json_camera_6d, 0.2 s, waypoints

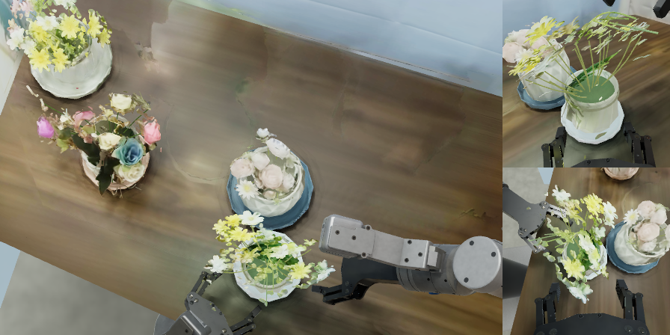R 101 127 976, -64 6 76, 21 -95 24, 72. L -22 187 1078, 69 -56 47, 69 70 -18, 72. Camera 1152, 0 -25 -97
{"right": {"position": [0.101, 0.127, 0.976], "rotation": [-0.738, -0.313, -0.598, 0.206, -0.948, 0.243], "gripper": 0.072}, "left": {"position": [-0.022, 0.187, 1.078], "rotation": [0.229, -0.446, -0.865, 0.690, 0.701, -0.179], "gripper": 0.072}}

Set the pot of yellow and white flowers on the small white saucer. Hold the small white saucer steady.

{"right": {"position": [0.108, 0.128, 0.972], "rotation": [-0.738, -0.313, -0.598, 0.205, -0.948, 0.243], "gripper": 0.072}, "left": {"position": [-0.023, 0.187, 1.071], "rotation": [0.222, -0.443, -0.869, 0.690, 0.701, -0.181], "gripper": 0.072}}
